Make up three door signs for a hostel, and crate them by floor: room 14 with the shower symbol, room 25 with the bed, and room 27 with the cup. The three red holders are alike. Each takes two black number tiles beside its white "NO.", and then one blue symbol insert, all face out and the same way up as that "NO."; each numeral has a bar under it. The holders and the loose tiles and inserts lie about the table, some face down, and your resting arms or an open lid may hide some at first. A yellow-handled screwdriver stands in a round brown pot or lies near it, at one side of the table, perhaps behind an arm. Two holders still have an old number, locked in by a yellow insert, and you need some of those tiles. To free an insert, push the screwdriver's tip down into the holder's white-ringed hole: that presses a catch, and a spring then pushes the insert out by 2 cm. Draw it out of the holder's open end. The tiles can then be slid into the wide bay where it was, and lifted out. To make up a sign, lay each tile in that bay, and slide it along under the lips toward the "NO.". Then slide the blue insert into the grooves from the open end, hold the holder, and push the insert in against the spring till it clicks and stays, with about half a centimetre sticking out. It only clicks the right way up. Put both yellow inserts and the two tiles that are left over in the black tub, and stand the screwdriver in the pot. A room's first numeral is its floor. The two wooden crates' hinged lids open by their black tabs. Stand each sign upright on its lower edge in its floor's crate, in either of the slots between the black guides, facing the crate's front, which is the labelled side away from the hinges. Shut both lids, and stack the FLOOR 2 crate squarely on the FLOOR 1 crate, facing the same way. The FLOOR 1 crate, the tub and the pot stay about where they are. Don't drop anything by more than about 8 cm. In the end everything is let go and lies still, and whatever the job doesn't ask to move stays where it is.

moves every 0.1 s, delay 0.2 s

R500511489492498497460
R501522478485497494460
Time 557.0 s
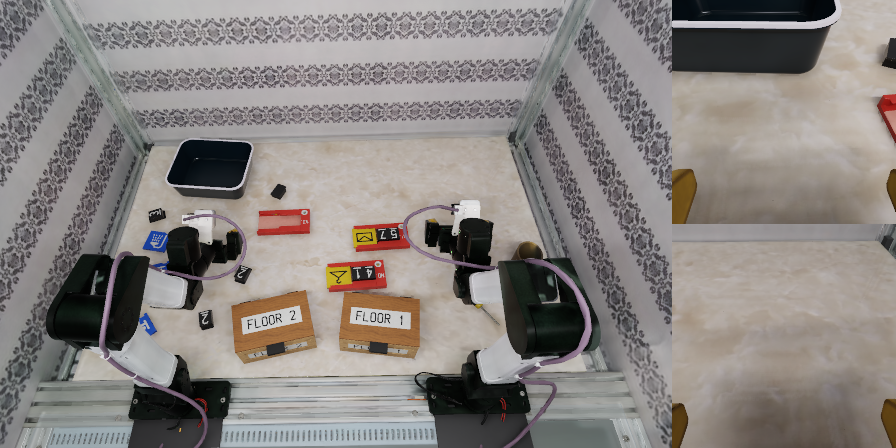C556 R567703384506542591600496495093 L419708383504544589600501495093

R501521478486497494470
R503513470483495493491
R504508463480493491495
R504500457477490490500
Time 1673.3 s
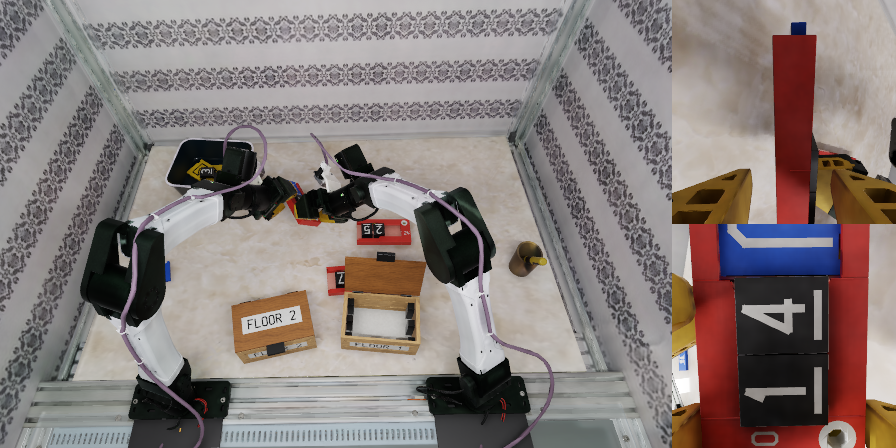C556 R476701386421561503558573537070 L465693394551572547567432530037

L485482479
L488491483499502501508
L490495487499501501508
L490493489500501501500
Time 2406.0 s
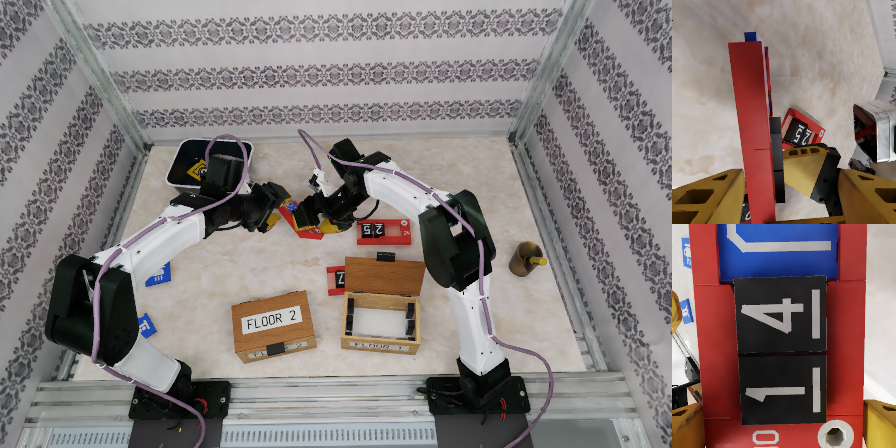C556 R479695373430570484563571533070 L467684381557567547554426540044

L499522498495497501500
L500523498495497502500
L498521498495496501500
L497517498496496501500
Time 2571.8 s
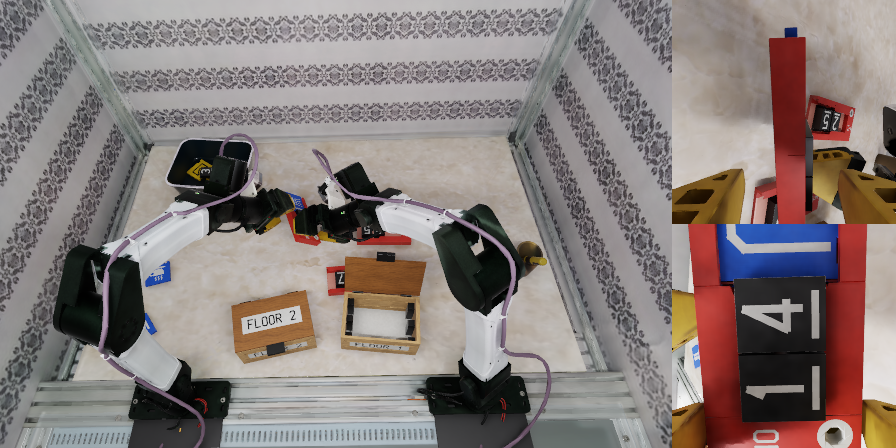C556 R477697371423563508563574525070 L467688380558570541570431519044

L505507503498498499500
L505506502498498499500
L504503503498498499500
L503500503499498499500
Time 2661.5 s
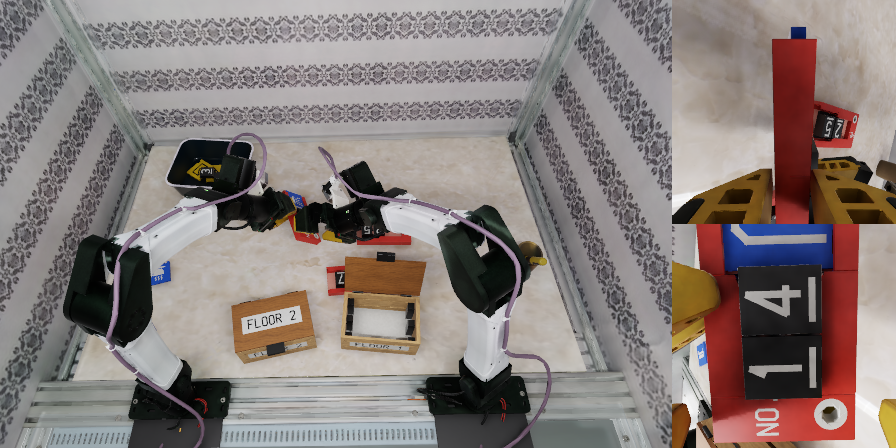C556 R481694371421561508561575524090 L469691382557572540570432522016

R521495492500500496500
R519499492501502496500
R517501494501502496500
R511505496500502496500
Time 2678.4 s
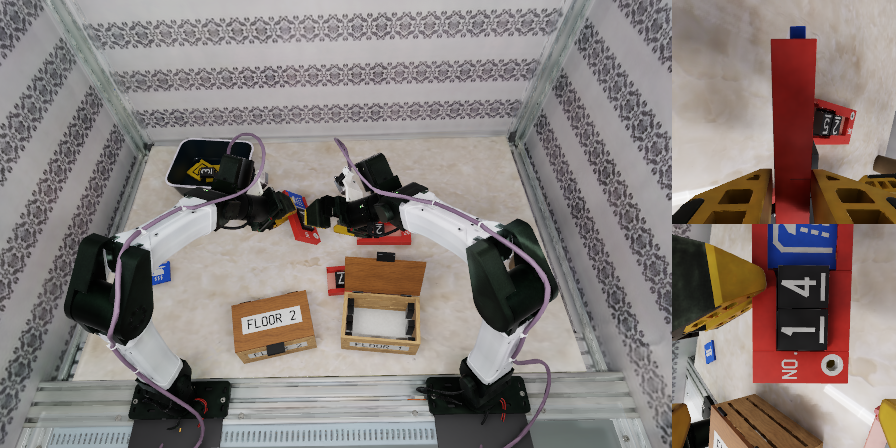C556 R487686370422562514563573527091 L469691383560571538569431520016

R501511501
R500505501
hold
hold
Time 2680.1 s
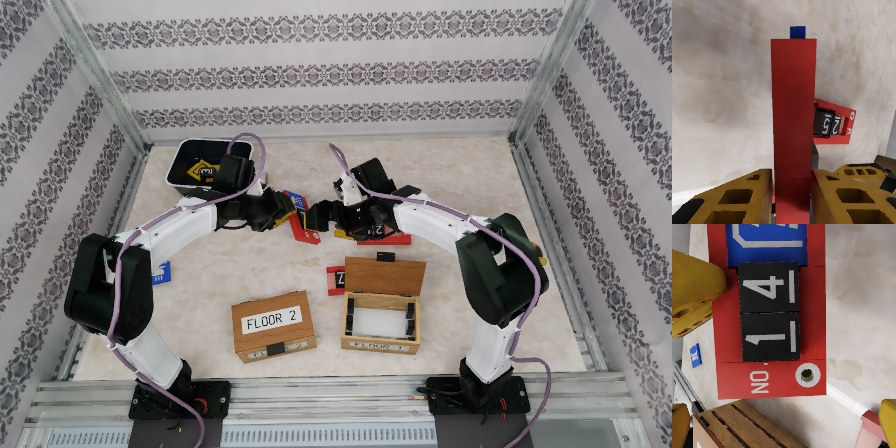C556 R485693371425565511565572524091 L469691383560571538569431520016

R484495504499498505500
R487492503500498505500
R488494502500498504500
R488495501500498503500
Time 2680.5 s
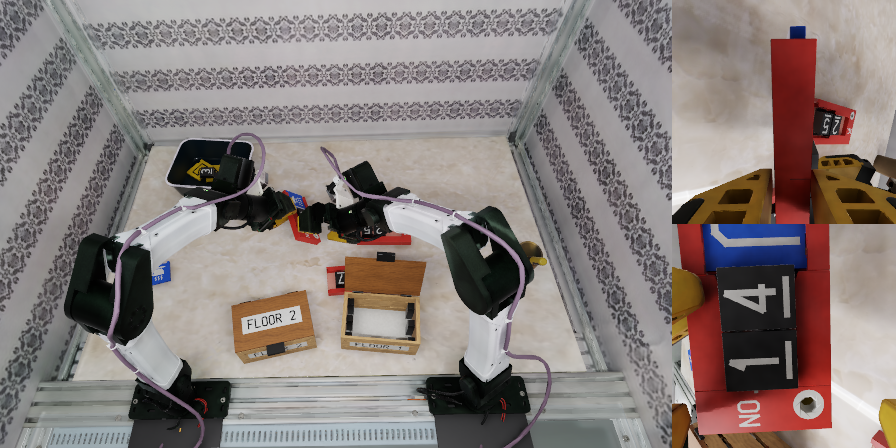C556 R481696372424564510564573523091 L469691383560571538569431520016

R488497500499498503500
R488498500499499503500
R491497500
R493494501
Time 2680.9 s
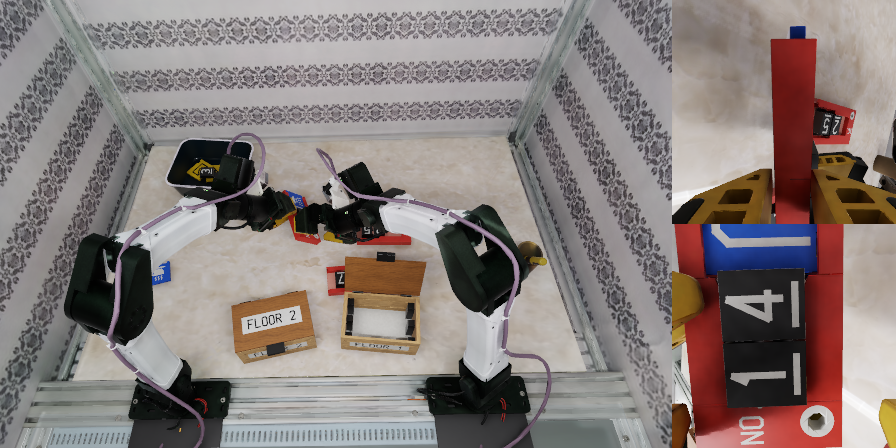C556 R479698371424564509564573523091 L469691383560570538569431520016

R495493501
R496494501
R496494501
R496494501
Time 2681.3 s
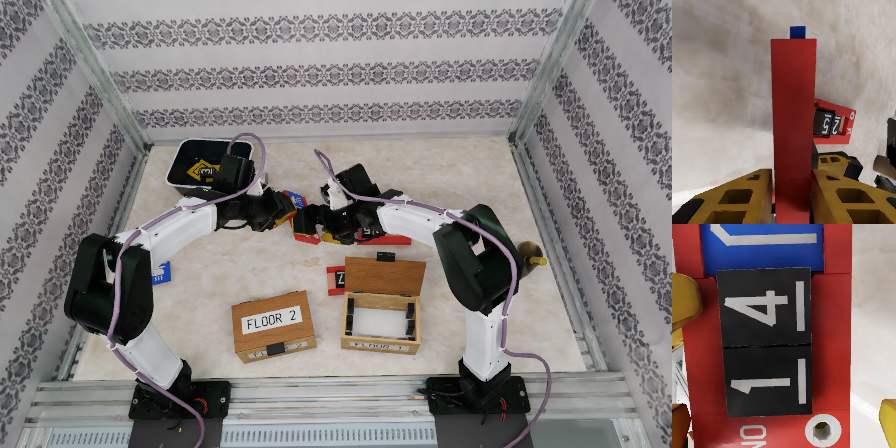C556 R478698372423563509563574523091 L469691383560570538569431520016

R496495501
R496495500
R498497499
R499499499
hold
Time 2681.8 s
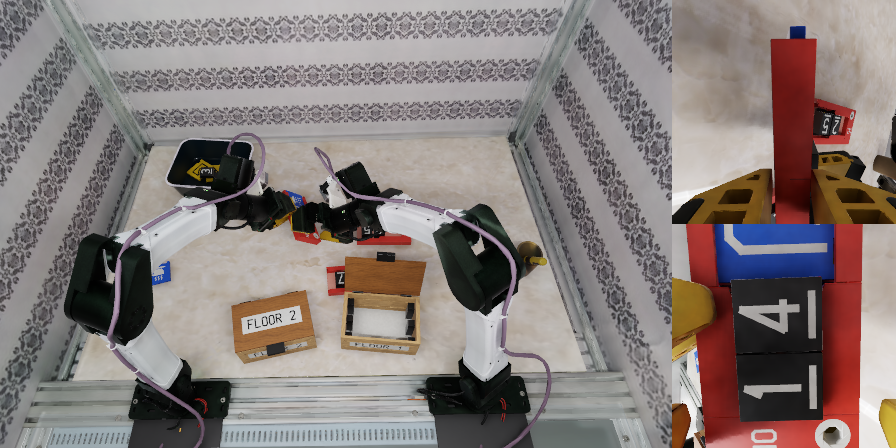C556 R477696372422562509562575523091 L469691383560570538569431520016

hold
hold
R500500500500500499469
R500500500500500499469
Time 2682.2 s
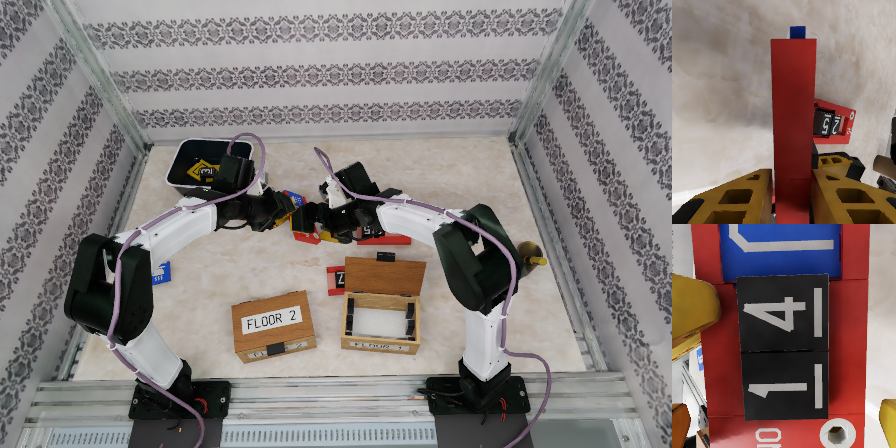C556 R477696372422562508562575523091 L469691383560570538569431520016

R500501500500500499483
R500500499500499500490
R500500499500499500490
R500500499500499500490
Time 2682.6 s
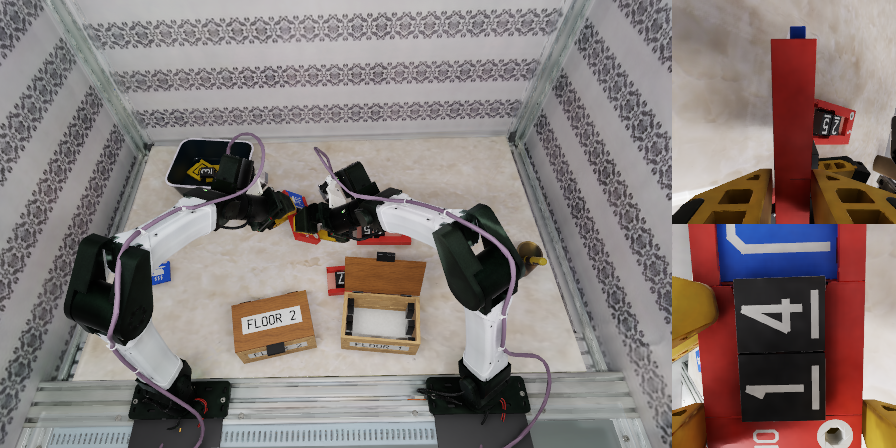C556 R477696372422562508562575523070 L469691383560570539569430520016

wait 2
L500500500500500500522
L500500500500500500522
L500501500500500501515
R500497500 L498507497498500502500
R500497500 L498507497497500502500
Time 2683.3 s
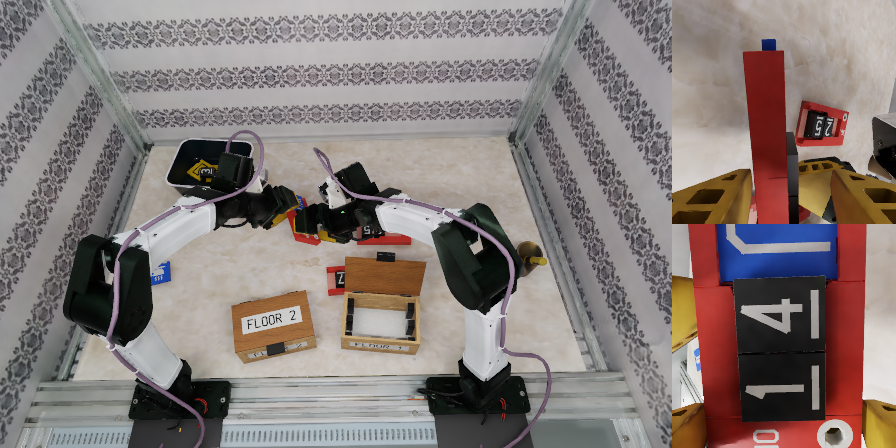C556 R477697372422563508563575523070 L470689384561569540568429518037

R500497500 L498507497497500502500
R500497500 L491504490495500502500
R500497500 L484502484493501503500
R504495501 L477493478493501504500
R508492502 L473487476493500504500
R511491502 L473486477494500504500
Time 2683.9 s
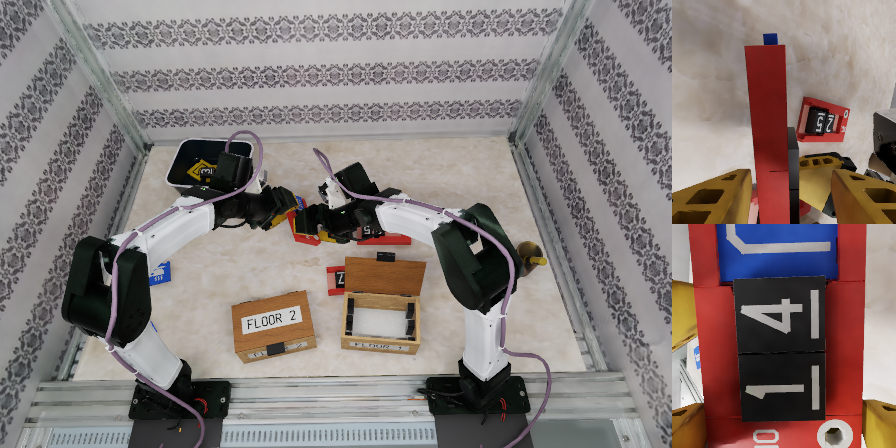C556 R477697371422563507562575523070 L469688382561570538569430520037

R510490502 L481494481494501504500
R508489505502503501490 L486499487494500504507
R506488506503503502490 L489501493494499504507
R505488506504503502490 L489499497495498504500
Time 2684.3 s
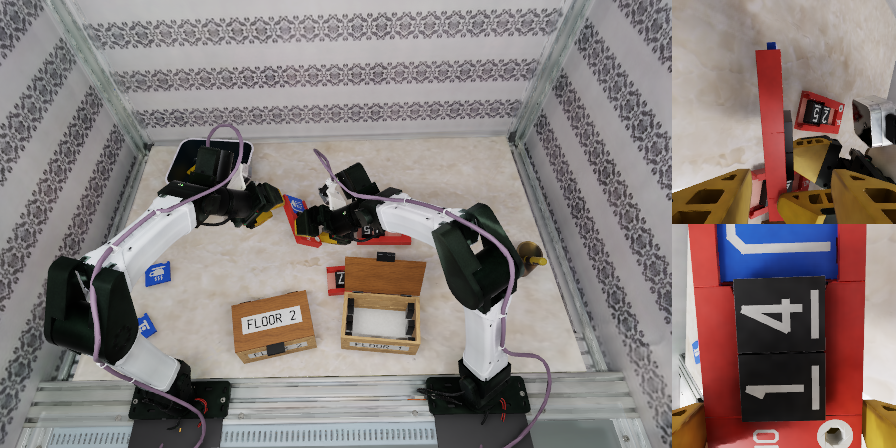C556 R478698371423563505562575523070 L463680378559570539569431521038

R505488506504503502490 L489500498496498504500
R503489506504503502490 L493507497496498504500
R501491505504503502490 L495514496496499504500
R500492505504502502490 L498517497496499504500
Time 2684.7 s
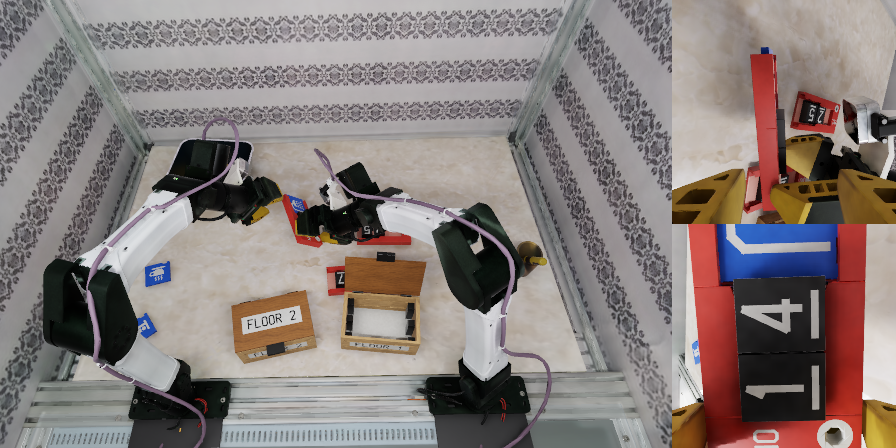C556 R478698371423563505563574523070 L462677379559571540569431521043

R498493505504502502490 L500518498496499504500
R498495505504503502490 L500520500496499504500
R497495505504502502490 L500521500496499504500
R498495505504502502490 L500520500496499504500
R498496505503503502490 L499521500496499504500
R499496505503503502490 L498521500496499504500
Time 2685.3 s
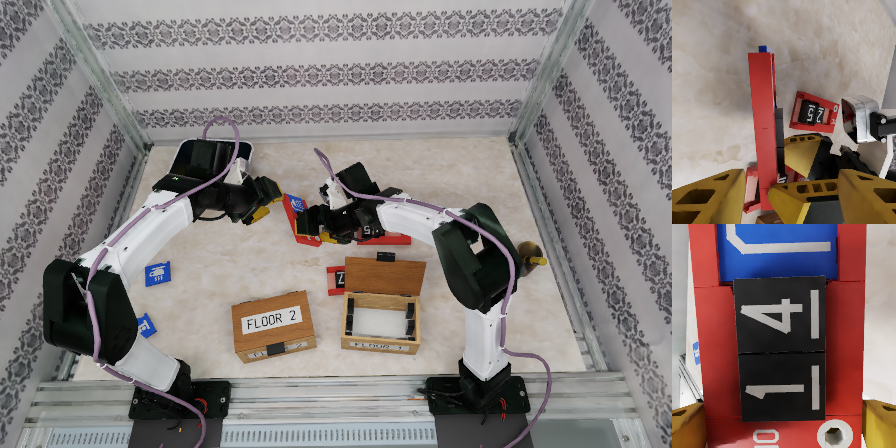C556 R478697371422563505562575524070 L462677379559570540569431521043

R499496505503503502490 L498521500495499504500
R499497504502503501490 L498521500495499504500
R500498503502502501490 L498520499495499504500
R501499502 L498515499497499503500
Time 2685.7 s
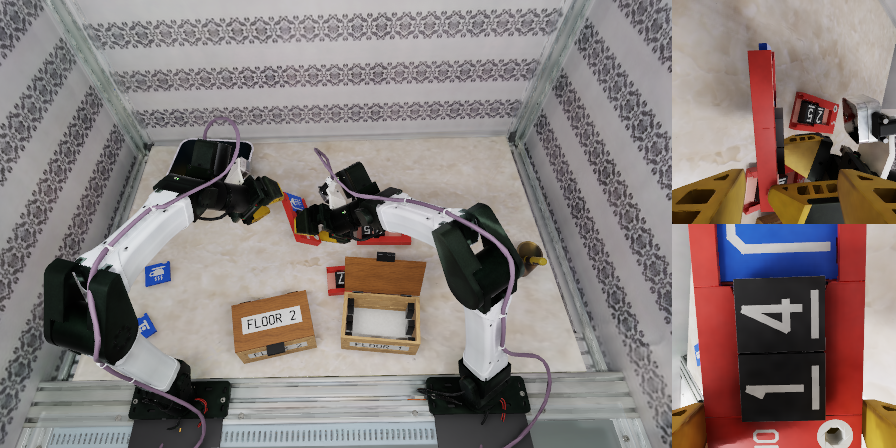C556 R478697371422562506561575524070 L462677379559571540569431521043

R502500501 L498510498
R502499501 L498507497
R501498501 L499505497
R501496501 L500502499
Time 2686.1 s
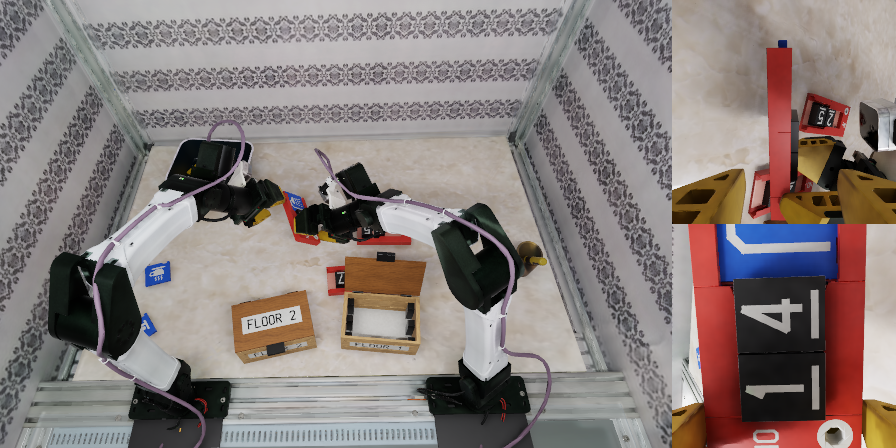C556 R477697372421561507561575524070 L462681379556573538571434523043

R501496501
R500496500
R500496500
R500496500
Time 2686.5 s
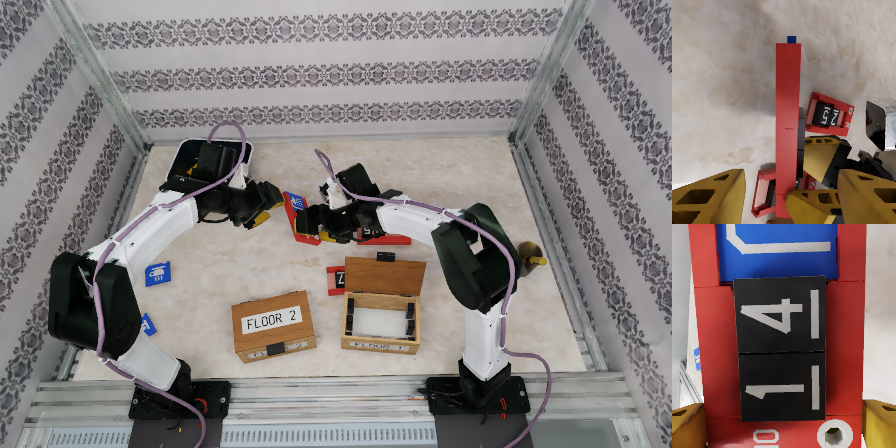C556 R478698372422562508562575524070 L462682379556574538571434524043

R500496500 L506502506504499498500
R500496500 L511504513508498497500
R500498500 L514510512507498497500
L513510511505498498500
L511510510503498498500
L508508508503498498500
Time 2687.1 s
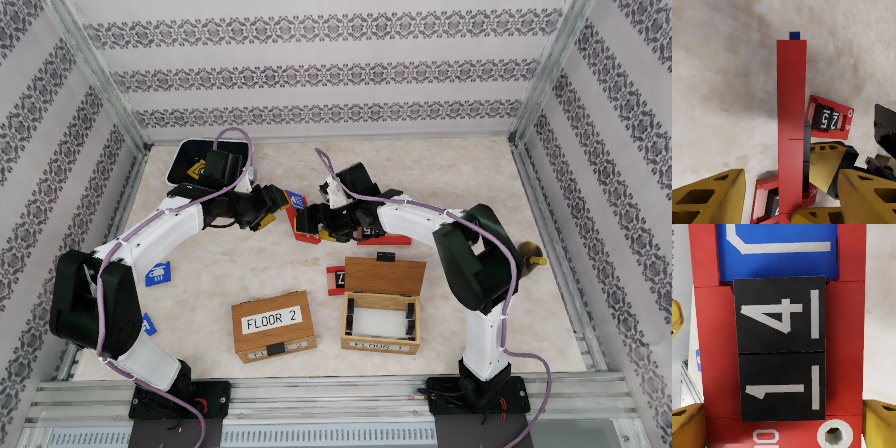C556 R478696372422561509561575524070 L465686380557571541571432520043

L505505506502498499500
L504504505
L504504505
L504506504499499500500
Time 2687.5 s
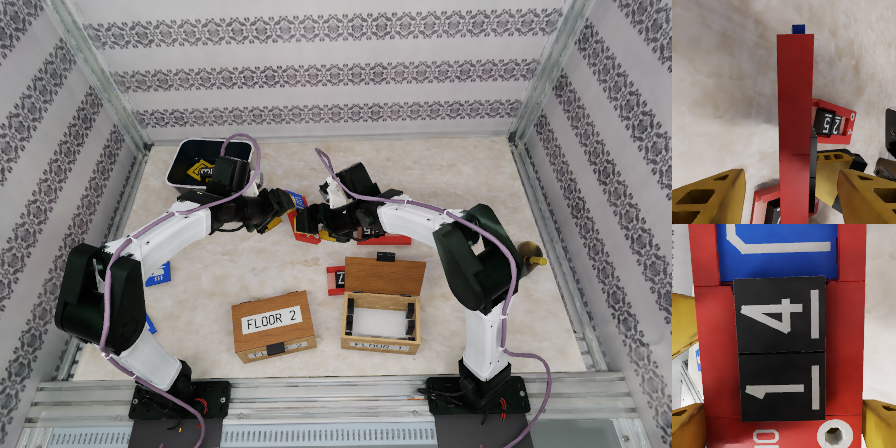C556 R478696372422561509561575524070 L467689381557571541570431520043

L504508503
L504508504
L503503504
L502500504
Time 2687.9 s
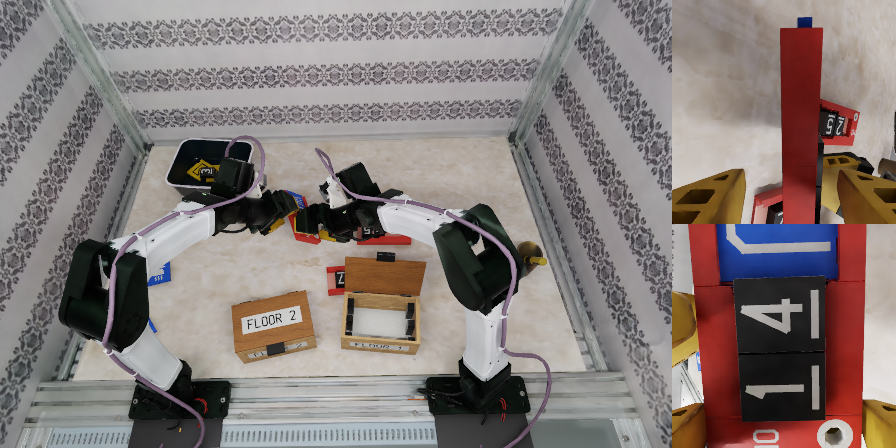C556 R478696372422561509561575524070 L469691381557571541570432520043

L501499503
L500499503
L500500502
L500500502
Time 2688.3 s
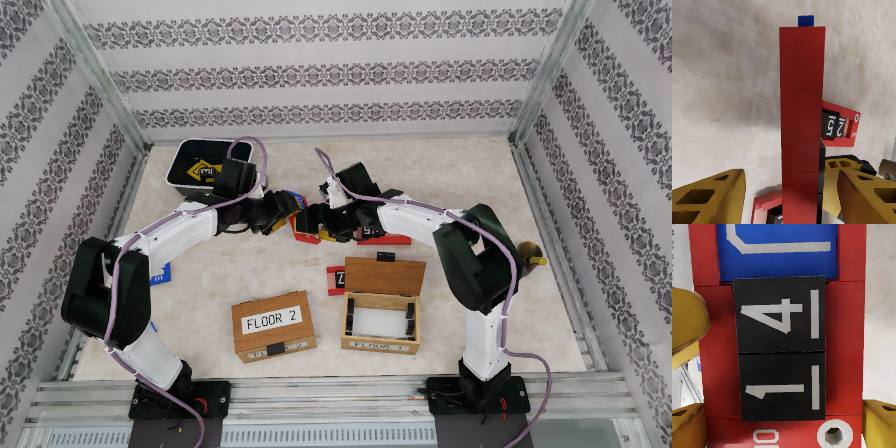C556 R478696372422561509561575525070 L469691382557571541570432520043

hold
hold
hold
hold
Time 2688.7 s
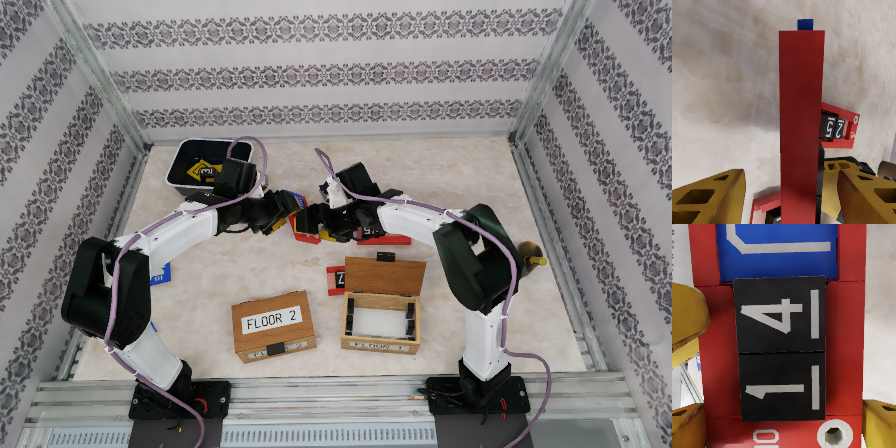C556 R478696372422561509561575525070 L469692382557571541570432521043

hold
L500499500499500500464
L500499500499500500464
L500499500500500500482
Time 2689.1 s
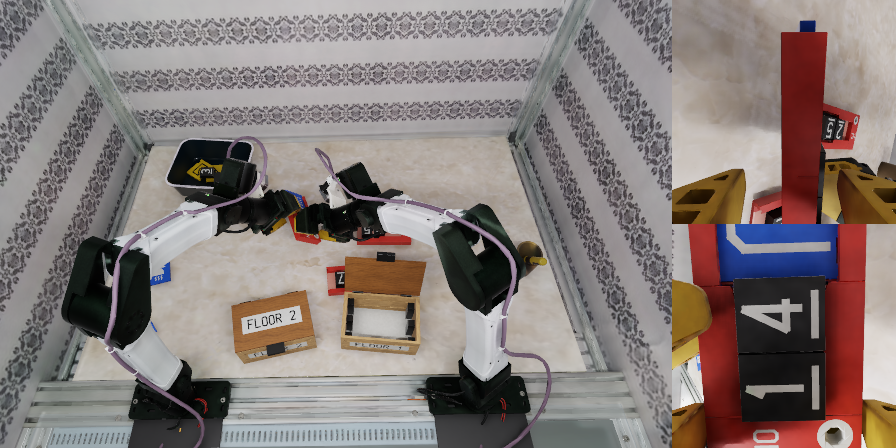C556 R478696372422561509561575525070 L469692382557571541570432521026

L498500500499500501493
L498500500499500501493
L498500500499500501493
hold
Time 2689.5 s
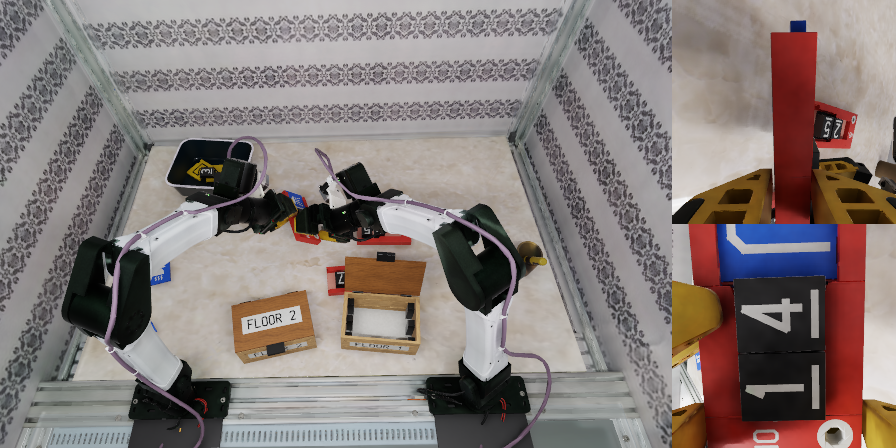C556 R478697372422562508562575525070 L470691382558570541569431520016

hold
R500499500500500500522
R500499500500500500522
R500499500500500500515
L503491503504501498490
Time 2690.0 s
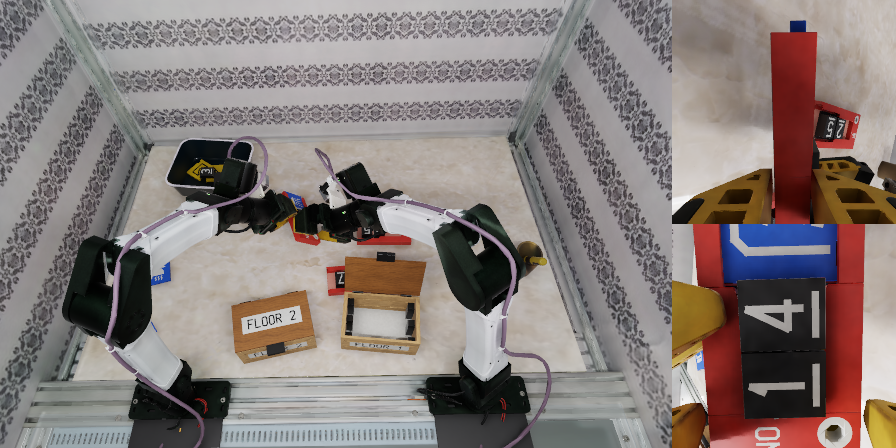C556 R478697372422562508562575525083 L469693381556572540571433523016

L504487506505501497490
L504487506505501497490
R509498497498500499500 L504487506505501497490
R517495494497499498500 L505487506505501497490
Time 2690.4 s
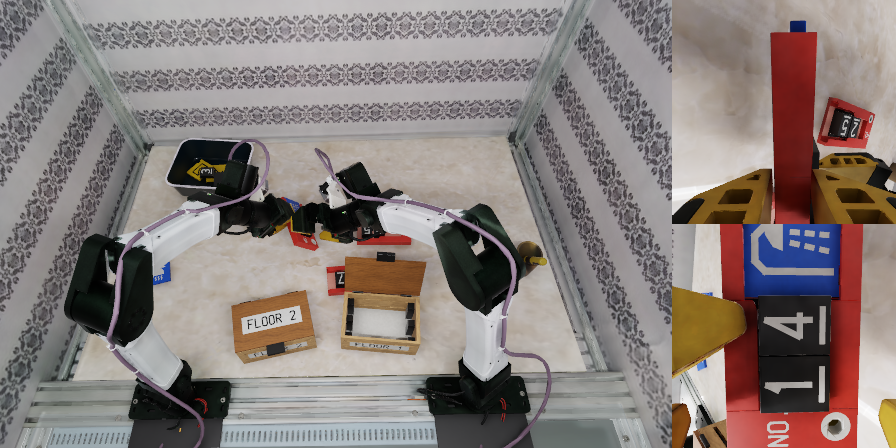C556 R478696372422562509561575525091 L468695380555575538572435525016

R524488493498499498500 L505488505505501497490
R529485493 L503490503504501497490
R528487492498499498500 L502493501503501498490
R523494490497499498500 L502494499
R519502490498500497500 L502496498
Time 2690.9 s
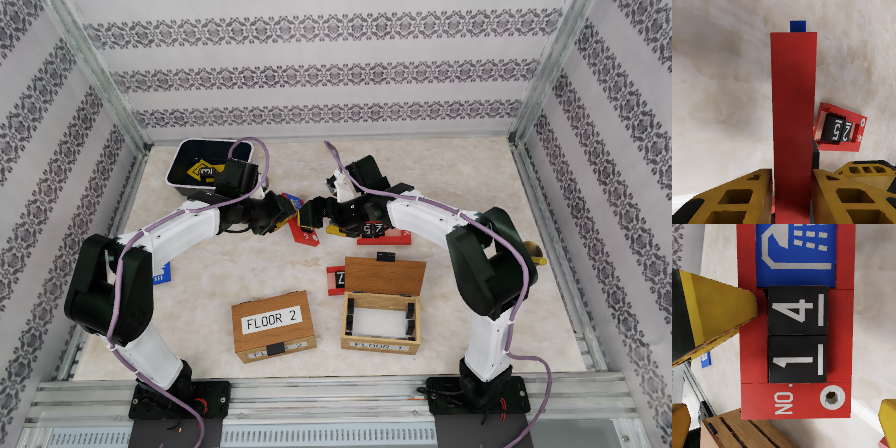C556 R484689373421560511561574528091 L469693382556572541571433522016

R517507491500500497500 L501497498
R515511491499501497500 L500499498
R510517490497501497500 L500501498
R504519492496500497500 L500502498
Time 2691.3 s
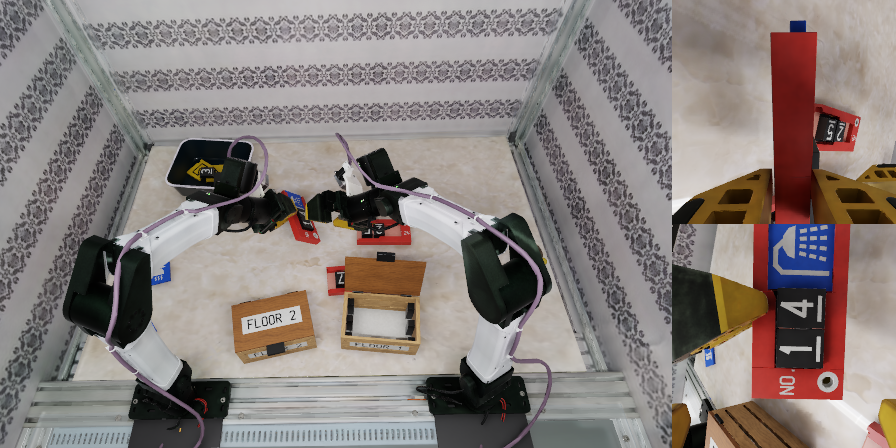C556 R487685373421559513560574531091 L470692382557571542570432521016

R500520493496500497500 L500502498
R498520493496500497500 L499503498
R496522494496500497500 L499502499
R496523493495500497500 L499503499
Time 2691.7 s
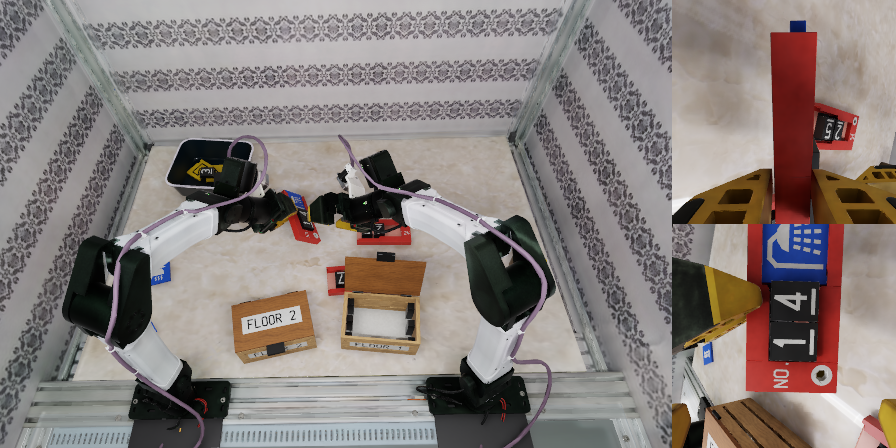C556 R488686372421560513560574531091 L470691382557571541570432521016

R498523494495501497500 L499502498
R500524495495501496500 L499503498
R501524495494502496500 L499503499
R501525495494502496500 L499503498
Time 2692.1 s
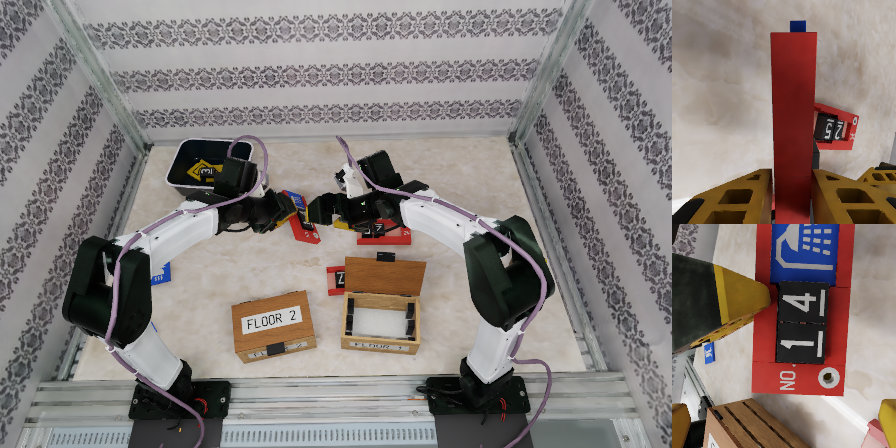C556 R487685372420559513560574532091 L470691382557571542570432521016

R501525495494502496500 L500503498
R501523496494502496500 L500503498
R502520498495501497500 L499503499
R502513500497501498500 L499502499
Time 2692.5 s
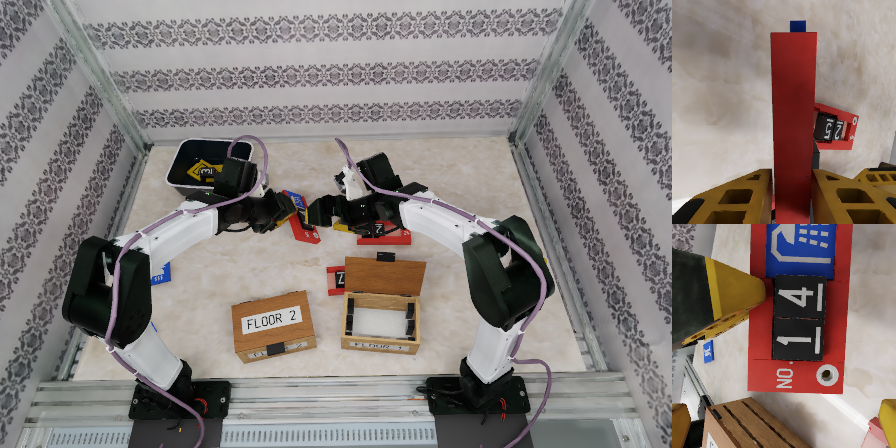C556 R486687371421560512560574531091 L470691382557571542570432520016

R501507500 L499502499
R501501501
hold
hold
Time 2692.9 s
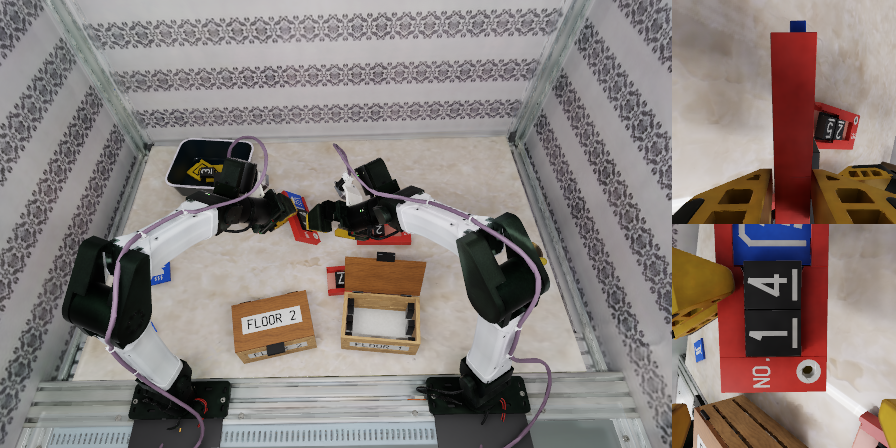C556 R487691370422562511562573528091 L470692382557571541570432521016

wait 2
R493501501499500501500
R486503503497500502500
R481506503496500502500
R479504504497499502500
R480497506
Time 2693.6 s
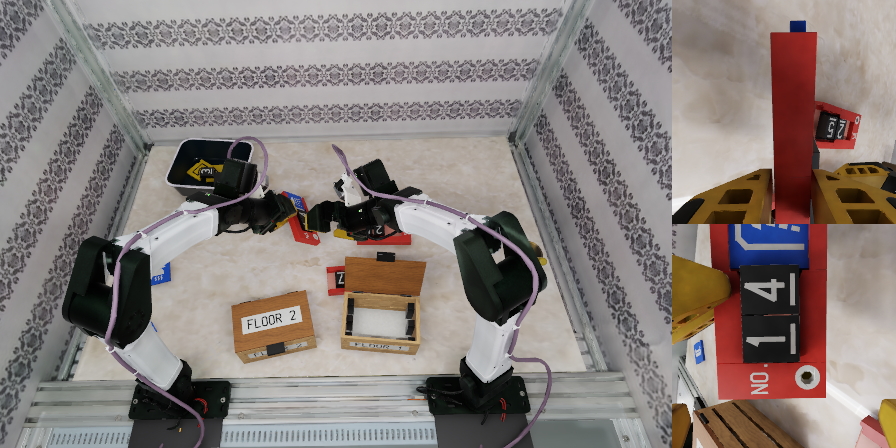C556 R485695370423563509563574525091 L470692382557571541570432521016

R482490508502500503500
R486488508503500503500
R487491507502500503500
R488493506502499502500
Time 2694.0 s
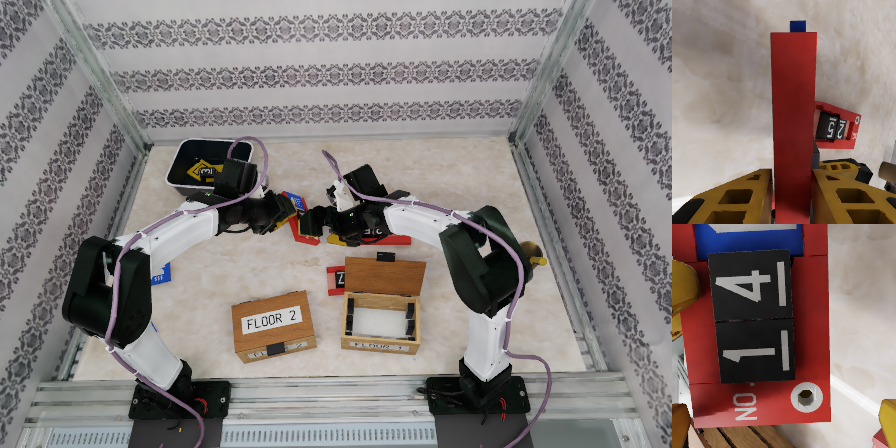C556 R482698370423563507563575523091 L470692382557571541570432521016

R488496506
R487495505503499502500
R489493505503499502500
R491491506503500502500
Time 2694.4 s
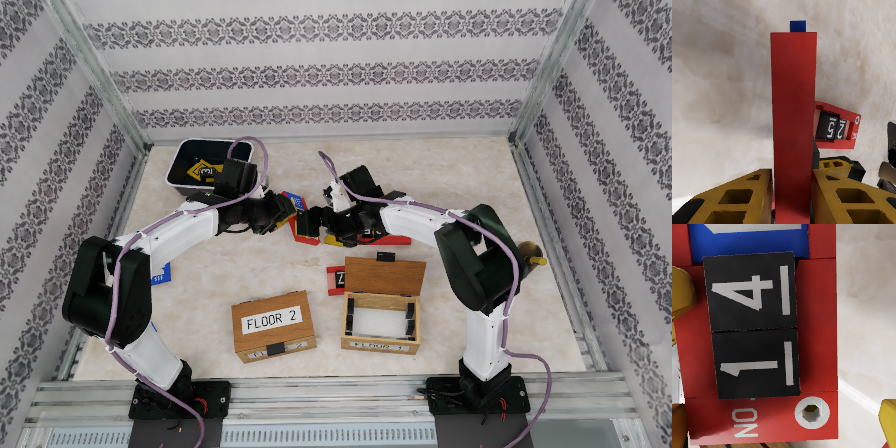C556 R480699370422563506562575523091 L470692382557571541570432521016

R493491506503500502500
R493490506
R494491505
R494491505
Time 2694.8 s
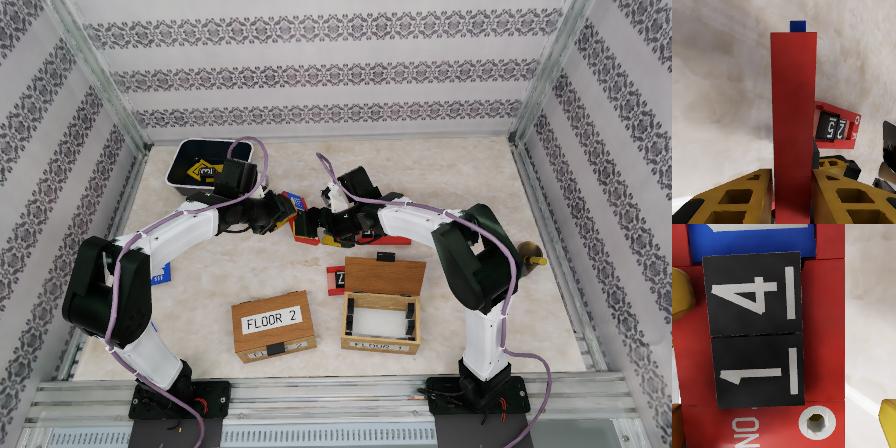C556 R479699370422562506562575523091 L470692382557571541570432521016

R495492504
R496494503
R498497501
hold
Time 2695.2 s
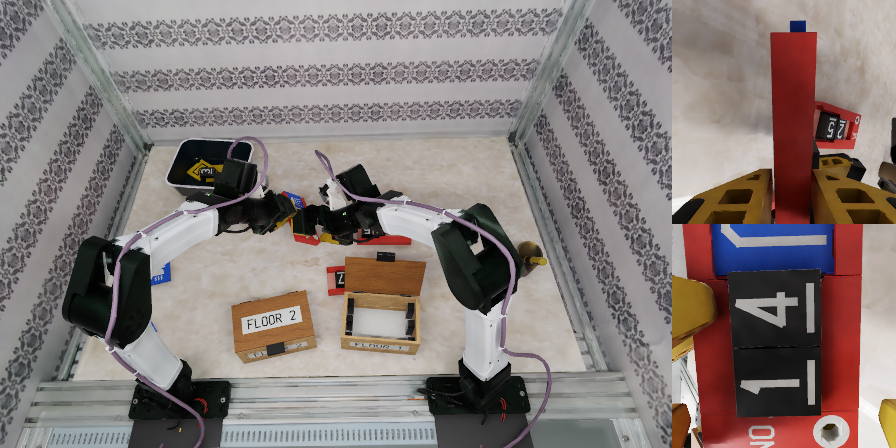C556 R477697371421561507561575525091 L470692382557571541570432521016

hold
hold
R500500500500500499469
R500500500500500499469
R500500500499500499484
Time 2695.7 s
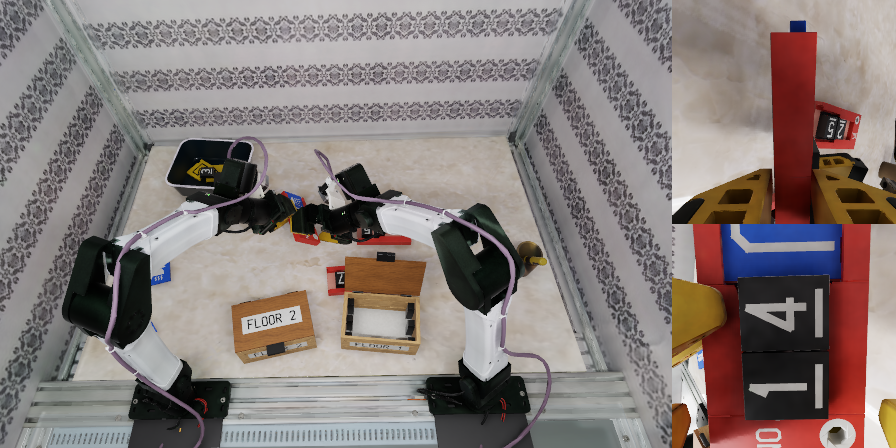C556 R477697372421561508561575525076 L470692382557571541570432521016

R500500499499499500490
R500500499499499500490
R501500498499500500490
hold
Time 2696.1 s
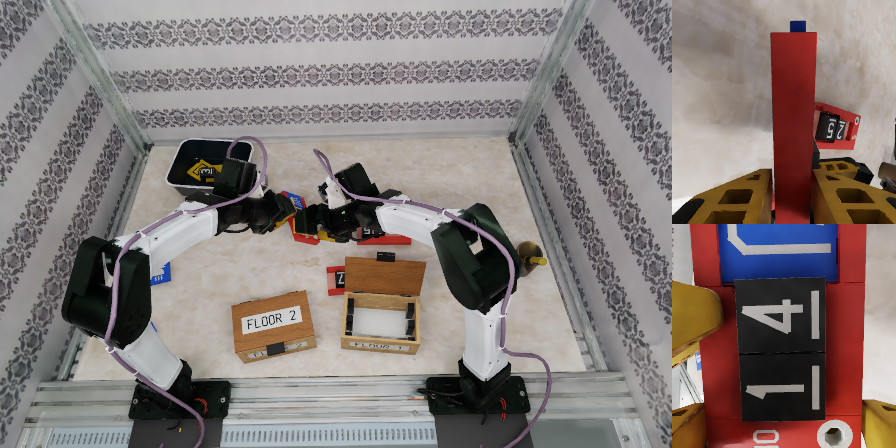C556 R477697372421561508561575525070 L469692382557571541570432521016

hold
L500500500499500500522
L500501500499500500522
L500501500499500500517
hold
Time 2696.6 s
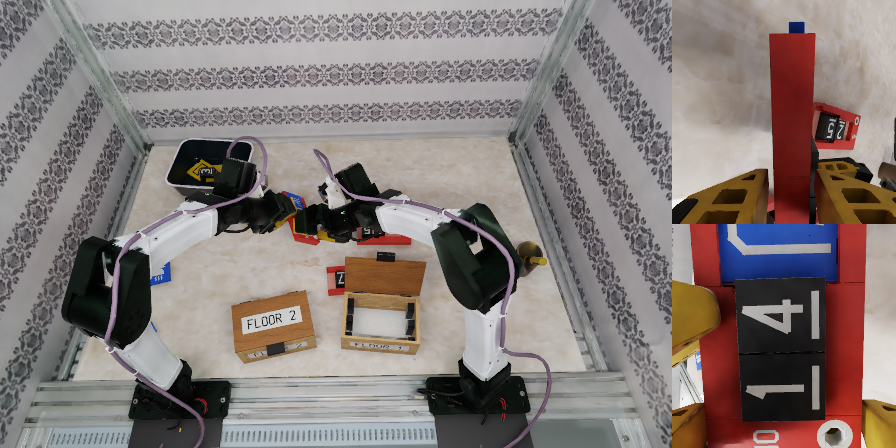C556 R477697372422562508561575525070 L469692382557571541570432521028

R499498501
R499498501
R499498501 L493499493497500501500
R499498501 L486496485495501502500
R507493501 L479486478494501503500
R514489501 L473480475494501503500
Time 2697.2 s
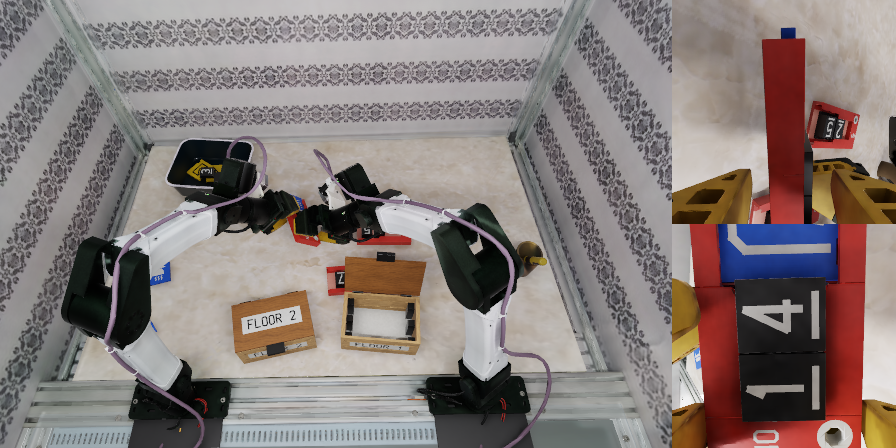C556 R477698371422562507562575524070 L469691381557571540570432521037

R518486501 L474481476493501503500
R510489500 L481483486494501502507
R501490498502499501490 L487488495495501502507
R493491496503499502490 L491492500496501502500
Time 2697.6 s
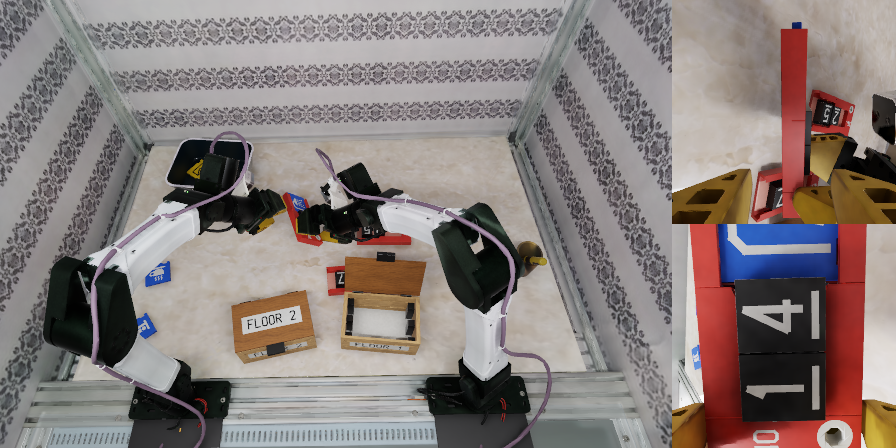C556 R480698373423563508563574522070 L462682376557572540570432523040

R490492496503499502490 L492495501496501502500
R491492497503499502490 L494501499496501502500
R495492501503500502490 L498508499496501502500
R498493504504501502490 L501514499495501502500
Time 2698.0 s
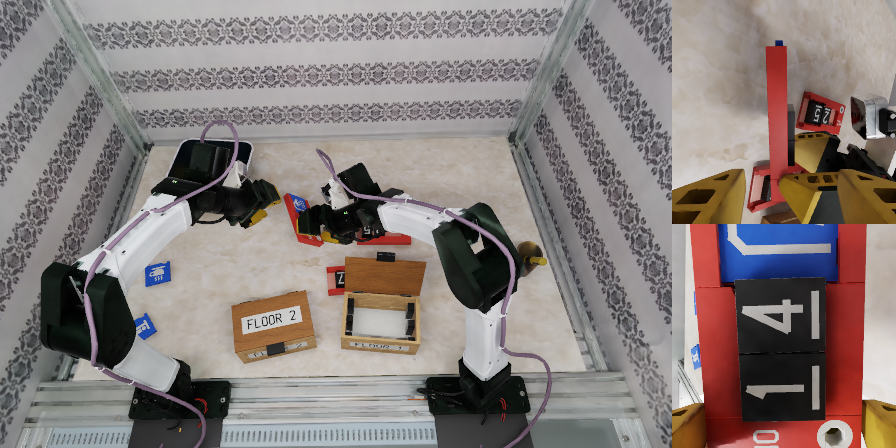C556 R479698371423563507563575522070 L461677378557572541570432522043

R499492505504501502490 L503516500495501502500
R499492504504501502490 L505518501496501502500
R499493504503501502490 L506519503496501502500
R500494504503501501490 L506518503496501502500
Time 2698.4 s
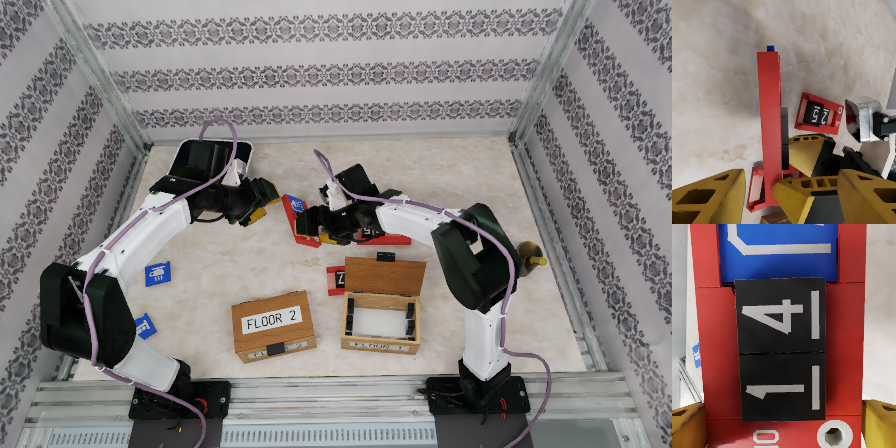C556 R478698371422563507562575523070 L460677378557572540570432522043

R500495502 L505516503497500502500
R501496501 L504514502497500501500
R501496500 L502512502
R501496500 L502513502497500501500
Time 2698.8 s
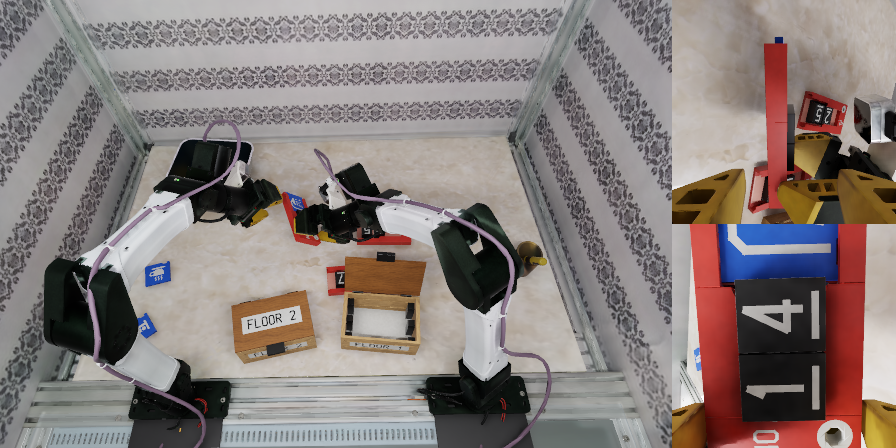C556 R477697372422562508562575524070 L461679379557572539570432522043

R501496499 L502514501497500502500
R501496499 L502512501497500502500
R500496499 L501509500
R500496499 L499505500
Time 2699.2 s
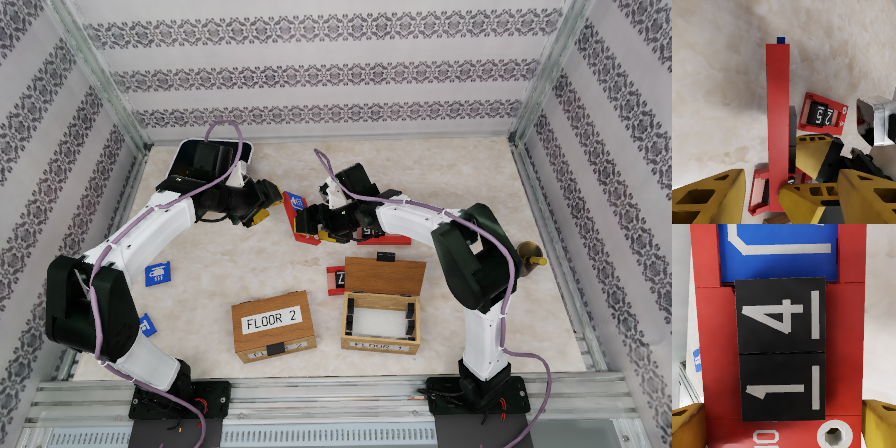C556 R478698372422562509562575524070 L462681379557573538571433523043

R500498499 L498502500
L498502500
L498502500
L498502500
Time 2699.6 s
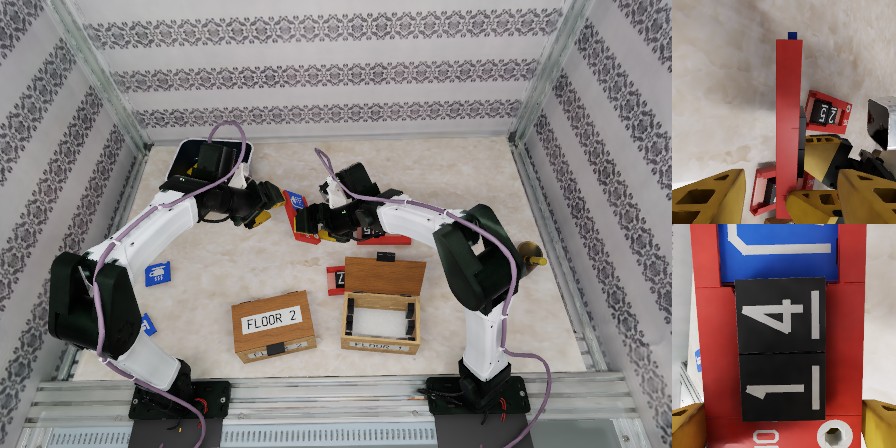C556 R478696372422562509562575524070 L462681379557573537571433523043

L498502500
hold
hold
L505503506503499498500
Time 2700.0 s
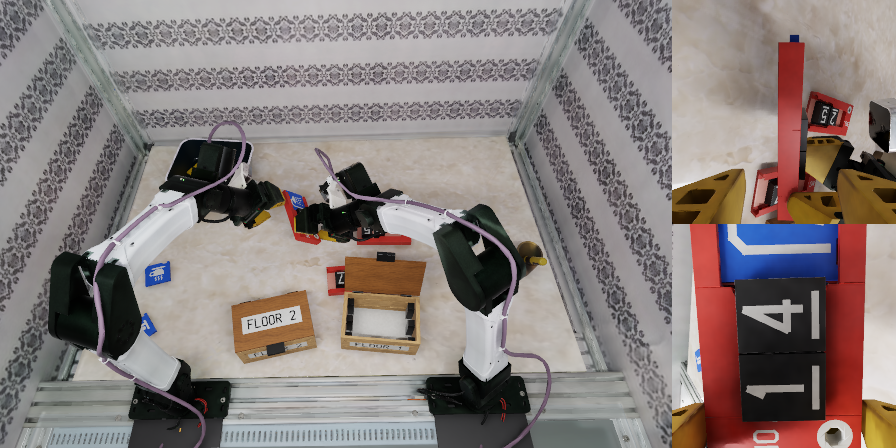C556 R478696372422562509562575524070 L462681379556574538571434523043

L511504512507498497500
L515510511507498497500
L515514508504499498500
L512514506503499499500
